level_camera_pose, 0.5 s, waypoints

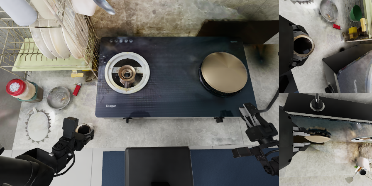R 423 592 107, -21 23 95, -5 -97 22, 27. L -266 762 29, 11 87 48, 97 0 -23, 69. Camera 826, 0 96 28, 100 0 0
R606648277479523595495403522027 L433691257511587548597500477069

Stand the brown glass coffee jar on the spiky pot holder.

R606648277480523595495403523026 L415684260512587549597500476028
